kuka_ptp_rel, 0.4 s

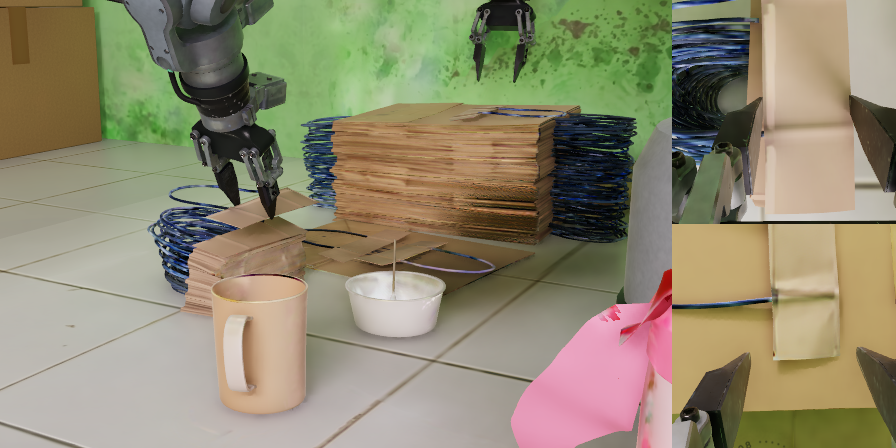R joints 15 45 -84 49 30 22 -66, 517 -344 221, -10 36 -93, 96 27 0, 58. L joints 6 -32 74 -77 -31 -2 26, 451 248 115, 24 -48 -84, -97 -19 -16, 47. Camera -311 948 341, 65 -72 -23, -74 -67 0

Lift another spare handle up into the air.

R: PTP_REL {A1 0.05, A2 -0.11, A3 -0.06, A4 0.23, A5 -0.02, A6 -0.09, A7 0.07}
R: GRIP(58.6)
L: PTP_REL {A1 -0.16, A2 0.00, A3 0.01, A4 0.01, A5 0.00, A6 0.00, A7 0.08}
L: GRIP(35.0)
